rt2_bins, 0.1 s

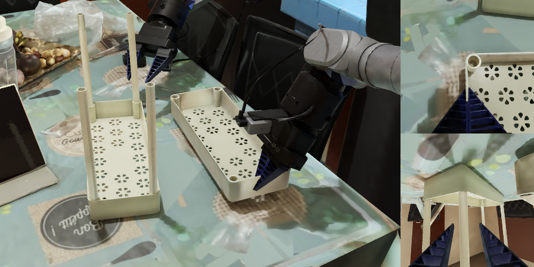R 529 -177 108, 49 68 -54, -81 59 1, 45. L 358 186 47, 53 8 -84, 13 -99 -1, 2. Camera 653 883 655, -21 -81 -55, -97 24 3

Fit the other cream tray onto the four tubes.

0 126 125 131 128 128 128 144 133 130 145 125 127 127 255
